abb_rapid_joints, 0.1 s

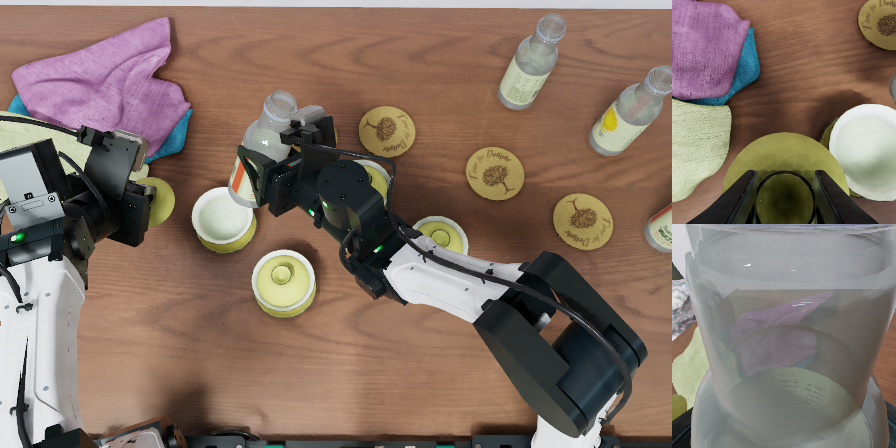R joints 44 111 58 43 0 24, 396 127 179, 71 68 -19, 58 -72 -38, 61. L joints 18 76 52 -31 25 29, 339 290 161, 62 -23 -75, -33 -94 2, 27. Camera 23 45 913, 34 -2 -94, 0 -100 2
T_ROB_R: MoveAbsJ [44.4,111.1,57.9,42.5,0.2,23.5], vmax, fine, tool0;
T_ROB_R: g_MoveTo 61.0;
T_ROB_L: MoveAbsJ [17.9,76.1,52.0,-31.1,24.8,29.3], vmax, fine, tool0;
T_ROB_L: g_MoveTo 27.3;

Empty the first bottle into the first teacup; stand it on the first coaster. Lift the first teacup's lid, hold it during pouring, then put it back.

T_ROB_R: MoveAbsJ [47.9,109.4,56.6,44.7,-1.1,29.3], vmax, fine, tool0;
T_ROB_R: g_MoveTo 48.7;
T_ROB_L: MoveAbsJ [20.3,77.5,56.6,-34.1,29.3,33.9], vmax, fine, tool0;
T_ROB_L: g_MoveTo 15.4;
